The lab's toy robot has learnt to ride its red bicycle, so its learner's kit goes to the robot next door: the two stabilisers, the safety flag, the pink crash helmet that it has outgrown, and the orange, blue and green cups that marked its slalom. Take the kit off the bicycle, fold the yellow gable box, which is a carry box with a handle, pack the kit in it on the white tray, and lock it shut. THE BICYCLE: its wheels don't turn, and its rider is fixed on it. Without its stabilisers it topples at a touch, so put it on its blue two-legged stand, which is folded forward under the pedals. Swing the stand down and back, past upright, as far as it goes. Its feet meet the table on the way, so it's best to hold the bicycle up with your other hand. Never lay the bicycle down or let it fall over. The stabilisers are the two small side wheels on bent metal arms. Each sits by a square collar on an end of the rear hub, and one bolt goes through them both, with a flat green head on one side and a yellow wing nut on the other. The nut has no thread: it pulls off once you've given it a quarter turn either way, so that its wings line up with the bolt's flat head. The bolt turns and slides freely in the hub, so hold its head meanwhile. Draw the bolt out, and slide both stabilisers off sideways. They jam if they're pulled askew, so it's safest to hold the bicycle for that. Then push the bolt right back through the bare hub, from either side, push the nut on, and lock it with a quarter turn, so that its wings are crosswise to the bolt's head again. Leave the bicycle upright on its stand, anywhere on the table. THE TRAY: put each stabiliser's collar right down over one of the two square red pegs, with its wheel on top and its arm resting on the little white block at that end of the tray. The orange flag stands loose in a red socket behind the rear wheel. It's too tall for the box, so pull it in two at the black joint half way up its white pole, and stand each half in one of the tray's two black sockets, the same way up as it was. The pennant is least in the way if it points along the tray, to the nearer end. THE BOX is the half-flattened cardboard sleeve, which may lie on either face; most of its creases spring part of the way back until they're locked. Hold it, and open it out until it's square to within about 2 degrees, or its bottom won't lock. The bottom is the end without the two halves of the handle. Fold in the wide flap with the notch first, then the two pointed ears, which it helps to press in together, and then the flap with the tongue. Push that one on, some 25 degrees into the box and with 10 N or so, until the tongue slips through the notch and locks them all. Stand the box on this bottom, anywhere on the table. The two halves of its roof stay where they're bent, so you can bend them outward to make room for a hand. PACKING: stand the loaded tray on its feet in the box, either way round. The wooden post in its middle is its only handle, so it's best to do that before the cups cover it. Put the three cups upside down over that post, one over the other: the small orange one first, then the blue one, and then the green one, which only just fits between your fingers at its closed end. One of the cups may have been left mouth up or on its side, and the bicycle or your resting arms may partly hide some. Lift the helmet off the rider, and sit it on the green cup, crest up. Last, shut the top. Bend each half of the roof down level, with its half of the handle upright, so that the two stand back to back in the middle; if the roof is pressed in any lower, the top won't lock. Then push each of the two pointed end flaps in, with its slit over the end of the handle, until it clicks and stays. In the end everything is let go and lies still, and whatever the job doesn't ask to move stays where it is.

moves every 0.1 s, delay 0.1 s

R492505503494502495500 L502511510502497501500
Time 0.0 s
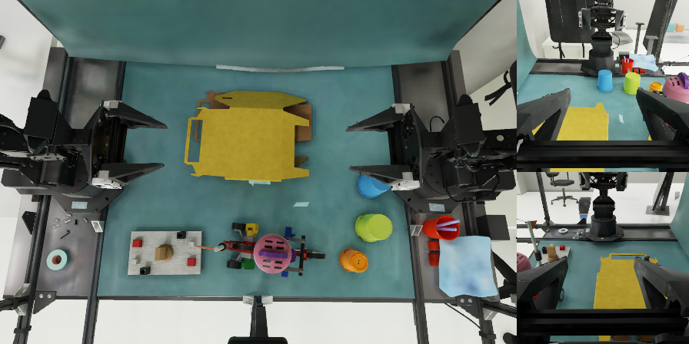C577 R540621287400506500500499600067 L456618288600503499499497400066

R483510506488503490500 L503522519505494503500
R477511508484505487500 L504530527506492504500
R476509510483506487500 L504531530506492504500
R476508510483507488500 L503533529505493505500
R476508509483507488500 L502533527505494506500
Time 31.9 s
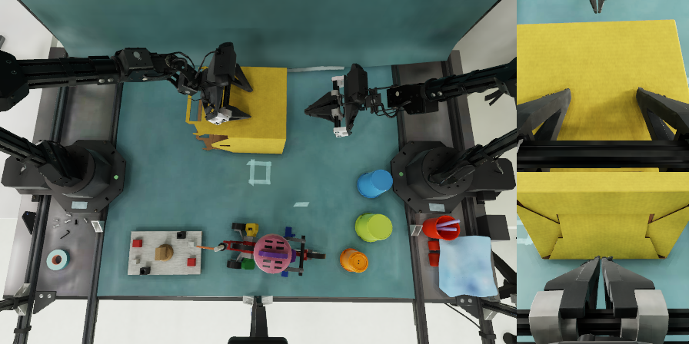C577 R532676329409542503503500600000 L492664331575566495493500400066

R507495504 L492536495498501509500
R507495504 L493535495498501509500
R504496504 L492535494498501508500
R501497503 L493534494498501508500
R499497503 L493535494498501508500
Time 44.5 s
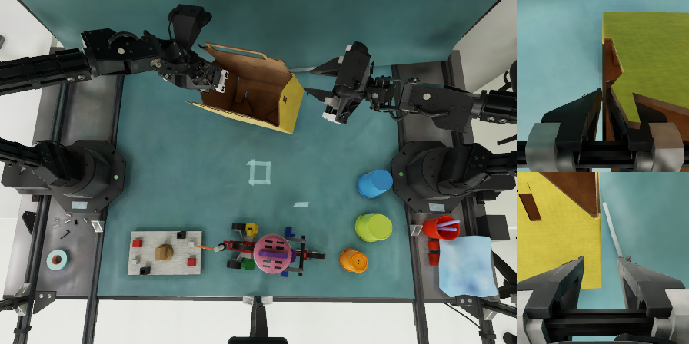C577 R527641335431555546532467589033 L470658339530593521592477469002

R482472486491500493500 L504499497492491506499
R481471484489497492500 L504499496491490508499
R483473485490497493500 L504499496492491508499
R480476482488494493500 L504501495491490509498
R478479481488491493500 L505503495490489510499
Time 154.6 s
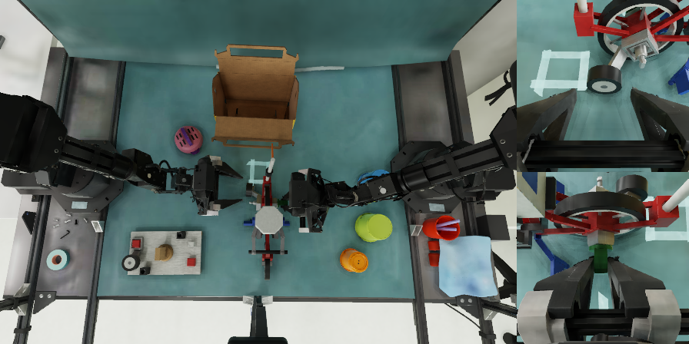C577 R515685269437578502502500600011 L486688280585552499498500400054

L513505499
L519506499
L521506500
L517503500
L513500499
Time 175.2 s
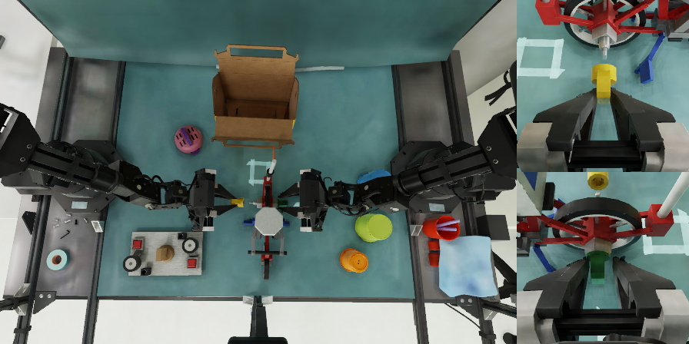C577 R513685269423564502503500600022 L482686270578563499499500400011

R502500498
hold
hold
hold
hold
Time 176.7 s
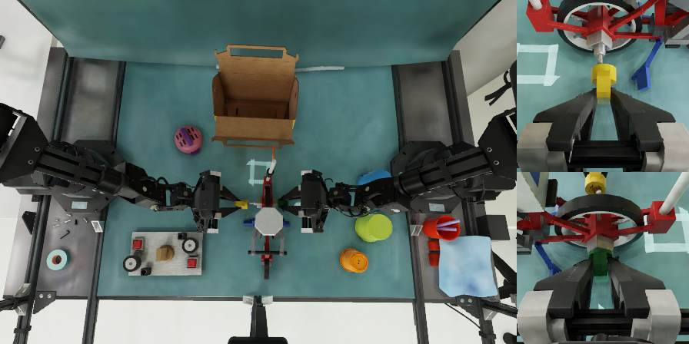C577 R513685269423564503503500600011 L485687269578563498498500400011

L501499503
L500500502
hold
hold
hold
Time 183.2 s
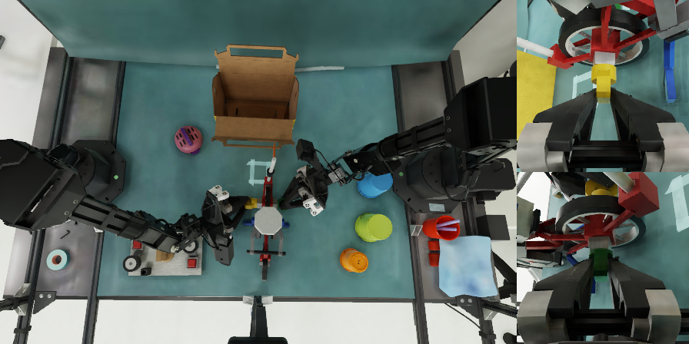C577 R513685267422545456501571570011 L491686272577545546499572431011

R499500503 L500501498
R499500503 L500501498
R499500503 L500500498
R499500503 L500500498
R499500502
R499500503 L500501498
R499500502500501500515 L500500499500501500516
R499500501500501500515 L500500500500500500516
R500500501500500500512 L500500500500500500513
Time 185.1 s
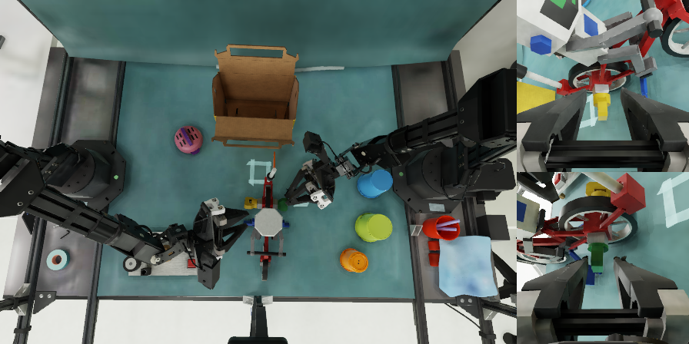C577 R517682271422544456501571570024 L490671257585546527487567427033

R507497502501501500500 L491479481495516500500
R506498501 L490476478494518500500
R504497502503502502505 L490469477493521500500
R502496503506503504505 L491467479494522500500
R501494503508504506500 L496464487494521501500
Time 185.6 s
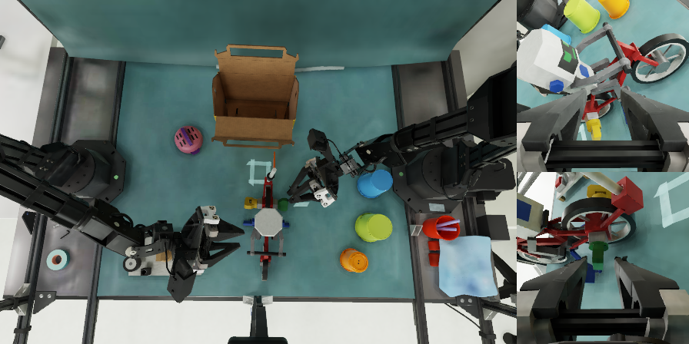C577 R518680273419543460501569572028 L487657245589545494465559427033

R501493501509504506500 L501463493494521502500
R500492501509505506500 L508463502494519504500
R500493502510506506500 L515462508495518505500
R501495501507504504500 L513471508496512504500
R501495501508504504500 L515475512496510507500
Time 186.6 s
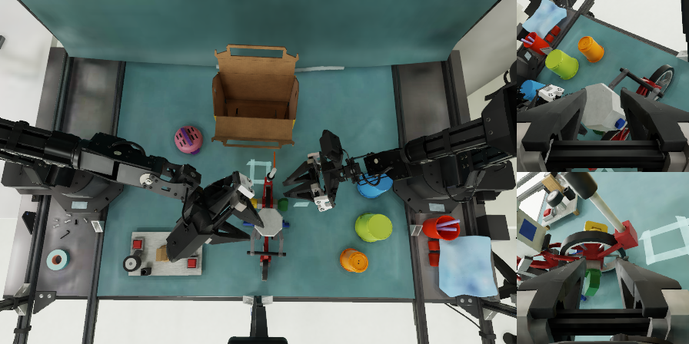C577 R515674277408536483502546589029 L497636252567559455427541445033

R499491502512506504500 L518489525501511520500
R498491504512507503500 L516485526504512518500
R497490505511508503500 L515484526506513518500
R496489504511508502500 L513482530509513516500
R494487504511508502500 L511483534510512516500
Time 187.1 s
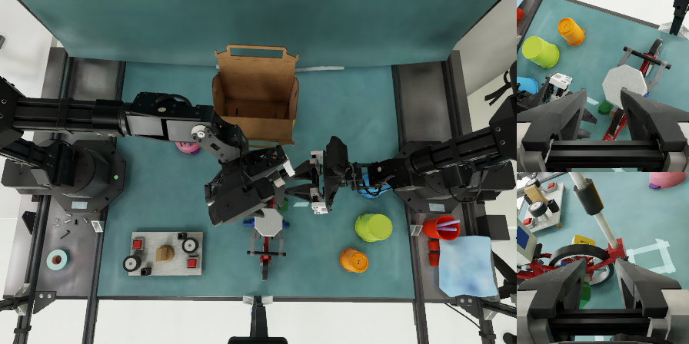C577 R513671279406534500510528596029 L505630264540578452410522462033

R496490501507505501500 L506488523506508510500
R496491501505505501500 L502493523504507510500
R496490501506506501500 L501496523503507510500
R496489501506506501500 L500497526504507511500
R497492498503503501500 L500496517502505506500
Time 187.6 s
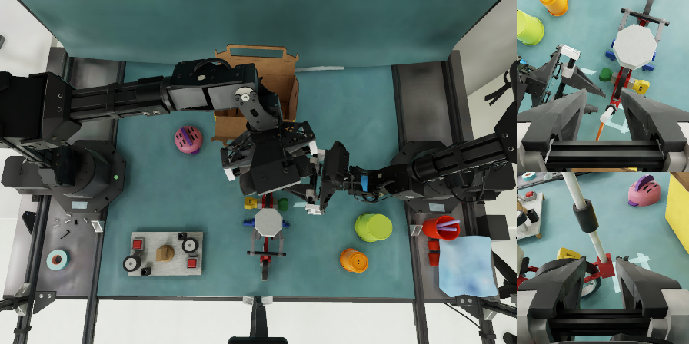C577 R511668282407533514520515597029 L507629277520589458404509473033

R498493499502502501500 L498499512500505505500
R498493499502502501500 L497500510499505505500
R497492498502502501500 L497501510500504506500
R497492497502502501500 L497500510500503505500
R497493497 L497499508499503504500
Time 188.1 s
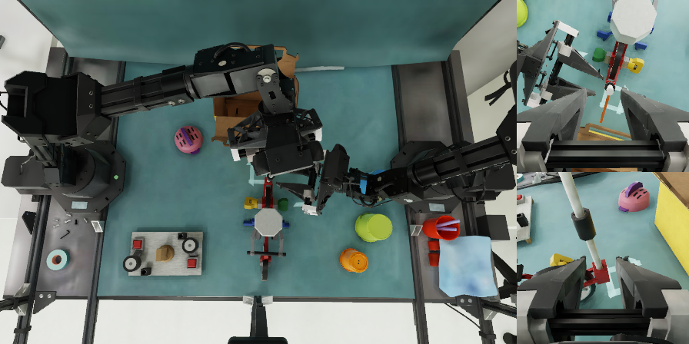C577 R511667283408533520525511596029 L507631283510591461403501478033

R498493496501501501500 L497499506499503503500
R498492497502501501500 L497498506499503503500
R498492497 L497498505499503503500
R497492496501500501500 L497498504498503502500
R498494496 L498497502498503501500
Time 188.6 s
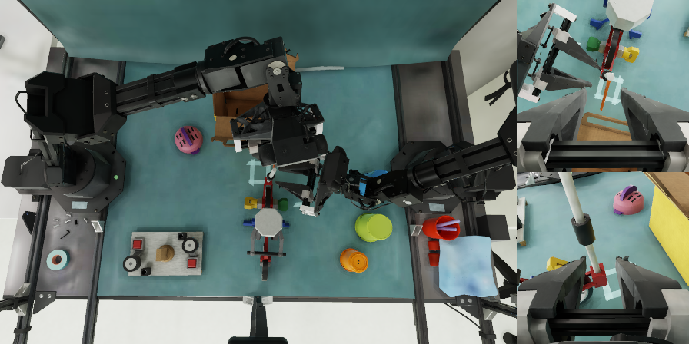C577 R510666283408533523527509596029 L506632286505592462402496479033

R498495496 L498496500498502500500
R499496495 L498496498
R499496495 L498496497
R499497496 L499495497
R499497497 L499495497
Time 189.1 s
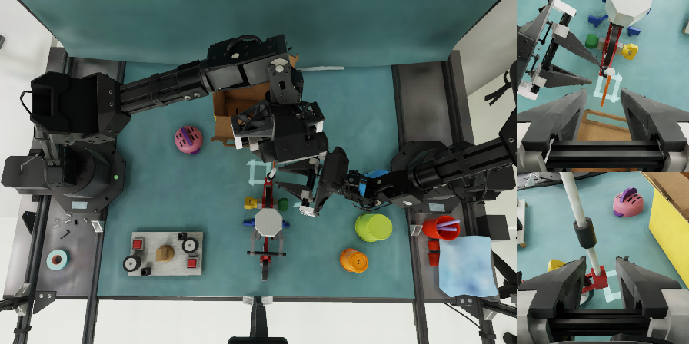C577 R510665283408532523527509596029 L506632287503592461402495480033

L499495498
L499498498
L499498499
hold
hold
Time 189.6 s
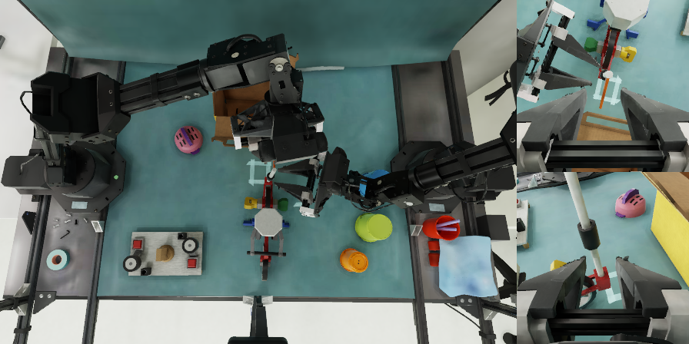C577 R510665282408532523527509596029 L506631286503592460402495481033

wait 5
R497500497507500498500
R495500494513500496500
R496501493510500497500
R498503497504501498500
R494506502
R489508505
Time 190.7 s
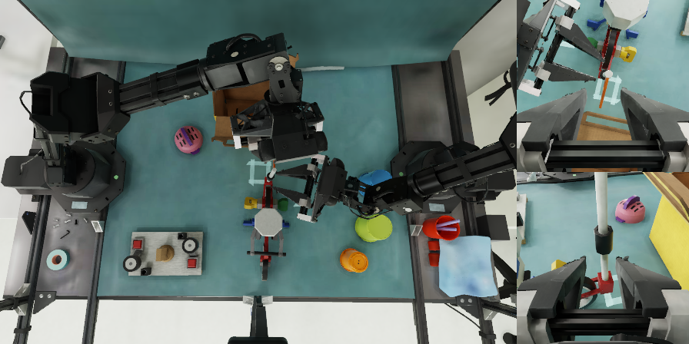C577 R508663280409532525526497597029 L506631286503592460402495481033

R489508506
R490508507
R491508506
R492508506
R492508506
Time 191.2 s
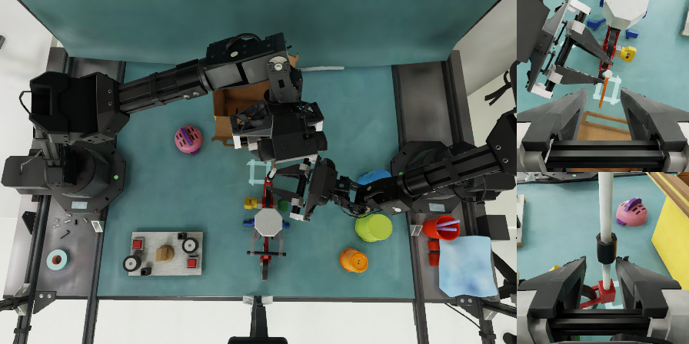C577 R504665281409532525525496597029 L506631286503592460402495481033

R494507506
R494506506
R495506506
R496506505
R498506504
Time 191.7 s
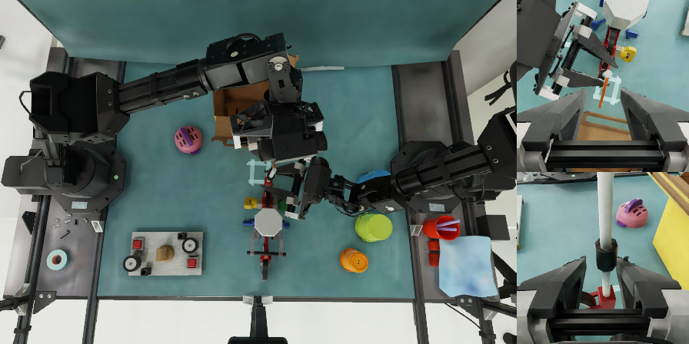C577 R501666281409532525525496597029 L506631286503592460402495481033

R499505504
R500504505
R500504505499502500471
R500504504499501500471
R500503503499501500483
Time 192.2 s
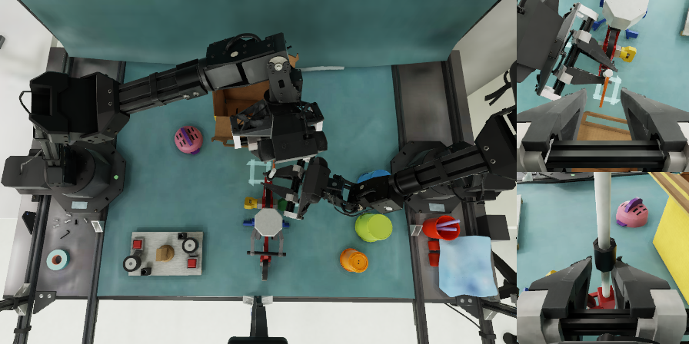C577 R501666282409532526526497596005 L506631286503592460402495481033

R500503501500500499495
R500502500500500499495
R500501501500500500495
hold
hold
hold
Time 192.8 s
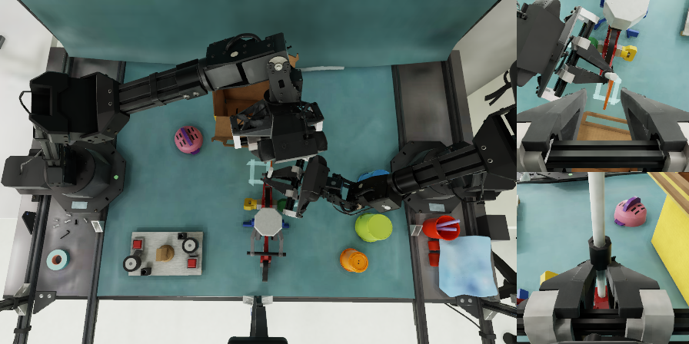C577 R501667283409532526526497596005 L506631286503592460402495481033

hold
L496500494505502497500
L491500488511503495500
L493499487509503495500
L496499488505503497500
L500509493
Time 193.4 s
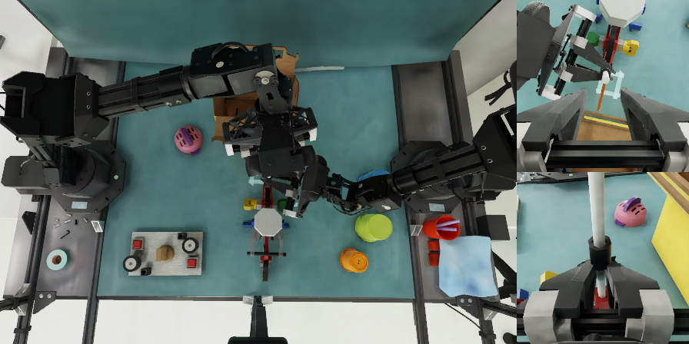C577 R501667283409532526526497596005 L504630283507594468401502484033

L502516496
L502520495
L502521493
L501516493
L501511493
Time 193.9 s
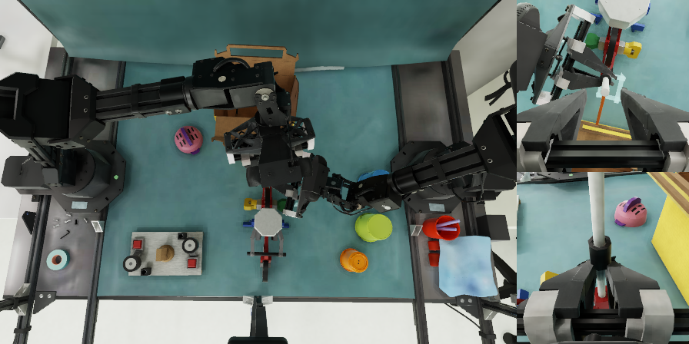C577 R501667283409532526526497596005 L504637283508595469402502483033

L501505496
L500502497
L500501497
L500501497
L500501497500500500467
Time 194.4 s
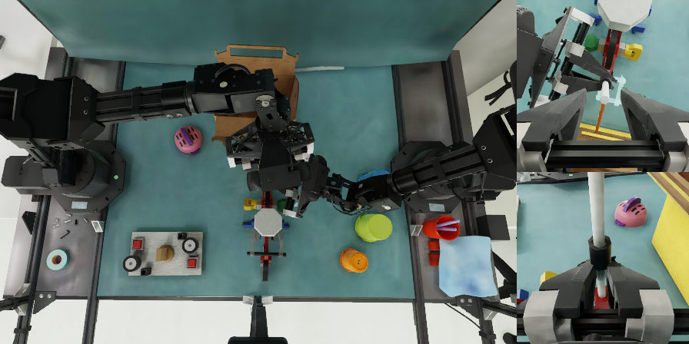C577 R501667283409532526526497596005 L504639282508595469402502483033

L500501497500500500467
L500501498500500500480
L500500498500501500494
L500500498500500500494
L500500498500500500494
L500494498
L500488498
L501480498
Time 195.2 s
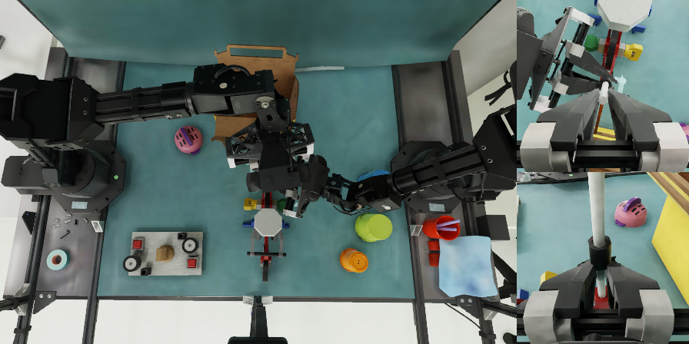C577 R501667283409531526526497596005 L504638282508595469401502483007

L501475498
L501484499
L502495500
L503503502
L503504502
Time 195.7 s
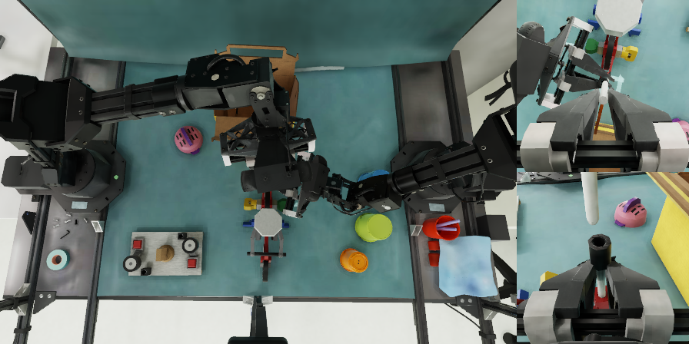C577 R501667283409532526526497596005 L503630281508595469401503484007

L503505502
L503505502
L503505502
L502504502
L501502502
hold
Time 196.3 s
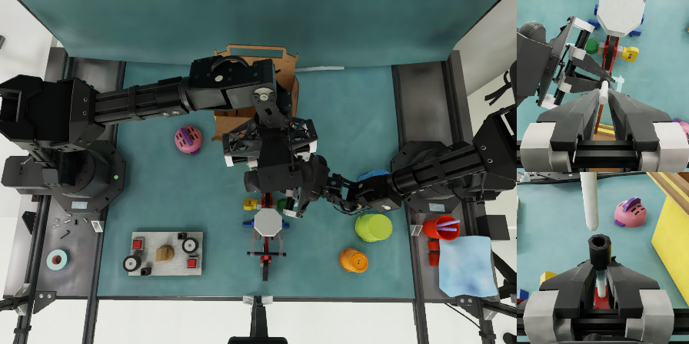C577 R501667283409532526526497596005 L504631280508595469401502484007

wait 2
R500500500500500500525 L491501495499506501494
R500500500500500500525 L482502490499512502494
R510497497500500500519 L475504485499516502494
R520493494 L471500483499517501494
R525487490 L470500480499518500494
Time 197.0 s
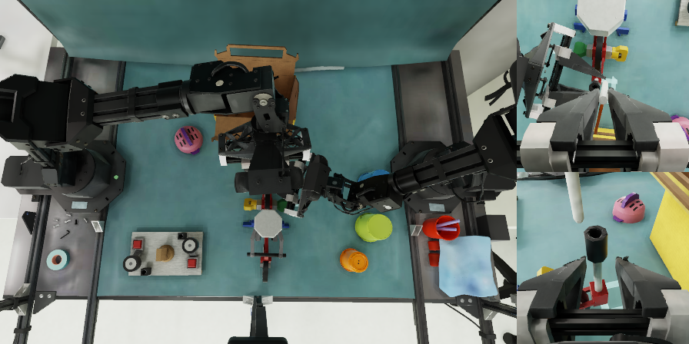C577 R504668283410534527527497596029 L498634278500594467400499498007

R526485487499499501500 L470502481499518500494
R522490485496495498537 L471504482499518500494
R519495483492491496537 L472506484500517500494
R520500479490488493524 L472507485500517499494
R522502475488486490506 L472508485500518499494
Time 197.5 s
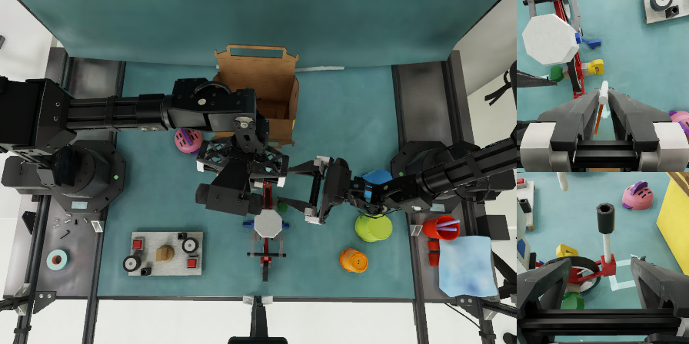C577 R514666276410540516519503598064 L488637272491594467403499524007

R524504473488485488500 L472508486500518499494
R525504473488484487500 L471509487500517500494
R526505473490484486500 L471509487500517500494
R526505474492485485500 L471509487500518500494
R526506473495485484500 L471509487499518500494
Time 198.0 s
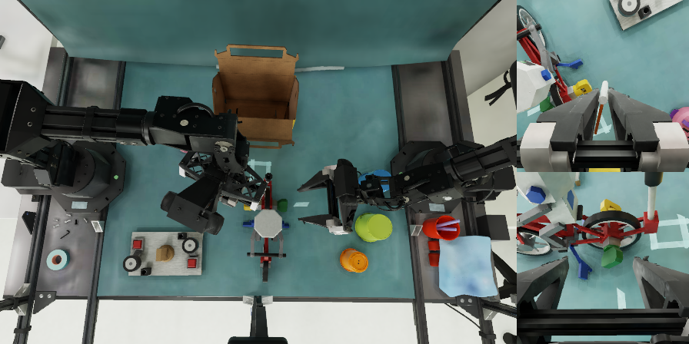C577 R525668265418557490500518598065 L479641267485594470411500546007

R526506472496485483500 L471510487499518500494
R525505472498485483500 L471511488500517500494
R523501471499485483500 L470511488500518500494
R521500471502485484500 L470512488500518501494
R520500472505484484500 L470513488500518501494
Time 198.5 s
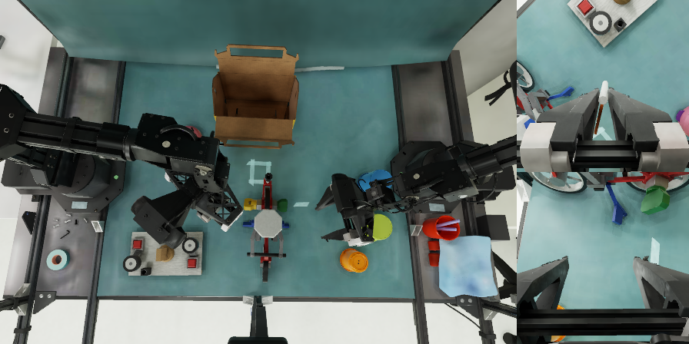C577 R539673253445578471485525596065 L467646261478594474428502569007

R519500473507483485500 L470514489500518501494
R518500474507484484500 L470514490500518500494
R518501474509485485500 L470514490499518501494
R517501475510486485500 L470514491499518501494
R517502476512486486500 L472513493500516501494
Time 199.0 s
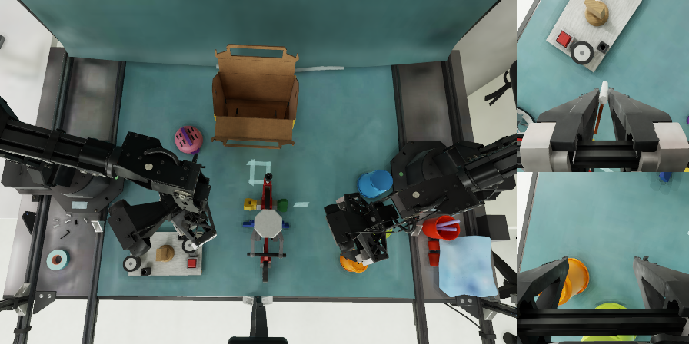C577 R549675244473592472469519593065 L456652257472594479448504585007

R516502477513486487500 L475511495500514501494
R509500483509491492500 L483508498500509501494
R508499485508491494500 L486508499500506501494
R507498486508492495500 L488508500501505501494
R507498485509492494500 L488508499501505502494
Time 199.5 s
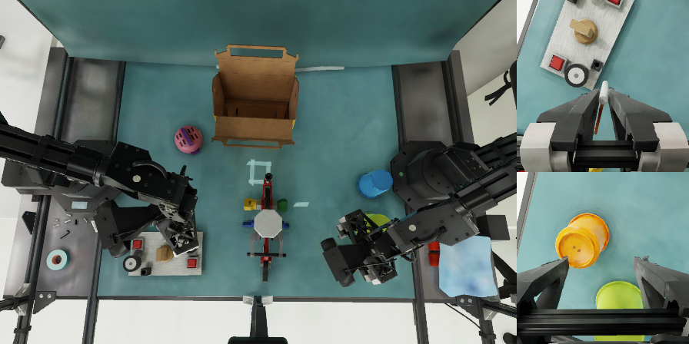C577 R555677238491599485458510590065 L451654255471594481458505591007

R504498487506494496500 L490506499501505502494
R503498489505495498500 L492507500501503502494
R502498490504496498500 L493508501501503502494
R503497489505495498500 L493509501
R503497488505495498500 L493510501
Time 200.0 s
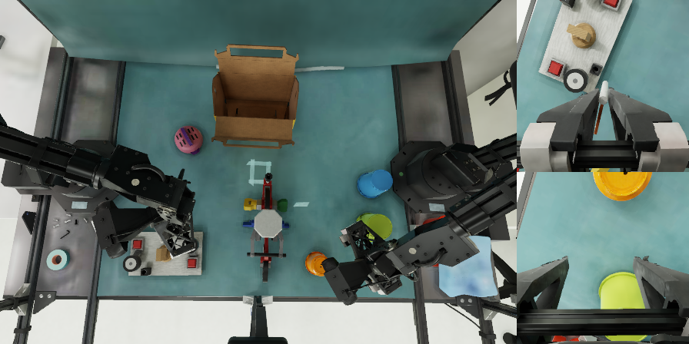C577 R558678235498600495452503587065 L450656255470594482461505592007

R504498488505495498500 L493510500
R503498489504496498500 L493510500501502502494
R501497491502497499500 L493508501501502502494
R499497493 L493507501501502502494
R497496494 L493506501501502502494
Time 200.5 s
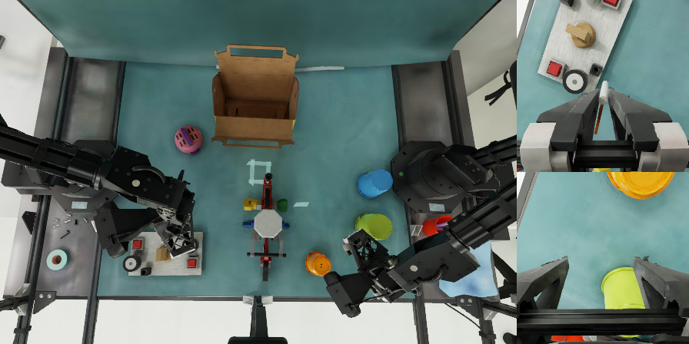C577 R560678233502600501448500585065 L450657255471594482461505592007

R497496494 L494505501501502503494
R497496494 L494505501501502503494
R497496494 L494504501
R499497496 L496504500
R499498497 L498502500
